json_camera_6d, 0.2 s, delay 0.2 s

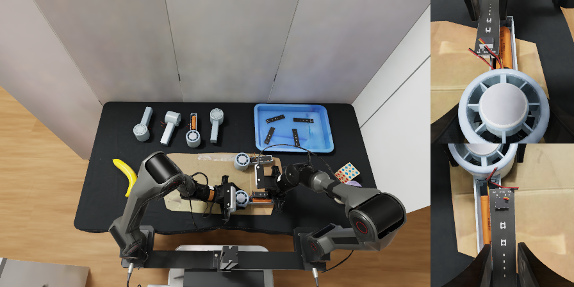R 197 188 966, -23 45 86, 3 -88 47, 20. L 99 216 994, 85 25 45, -2 89 -46, 59. Camera 1013, 0 -46 -89
{"right": {"position": [0.197, 0.188, 0.966], "rotation": [-0.972, -0.135, -0.193, 0.028, -0.880, 0.474], "gripper": 0.020}, "left": {"position": [0.099, 0.216, 0.994], "rotation": [0.519, -0.386, -0.763, -0.018, 0.887, -0.461], "gripper": 0.059}}

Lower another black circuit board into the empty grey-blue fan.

{"right": {"position": [0.193, 0.190, 0.963], "rotation": [-0.970, -0.123, -0.208, 0.013, -0.887, 0.461], "gripper": 0.014}, "left": {"position": [0.099, 0.216, 0.994], "rotation": [0.519, -0.386, -0.763, -0.018, 0.887, -0.461], "gripper": 0.018}}
